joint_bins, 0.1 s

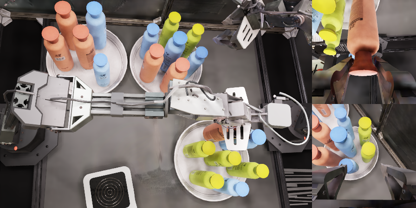R joints -35 -8 10 0 54 0, 254 -122 258, 31 46 -83, 83 -56 0, 65. L joints -3 27 -31 1 54 0, -26 -145 262, -6 -63 -77, 99 -10 0, 36. Camera -109 192 846, 23 -18 -96, -5 -98 17

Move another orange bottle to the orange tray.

128 128 128 128 128 128 253 130 118 142 128 123 128 0
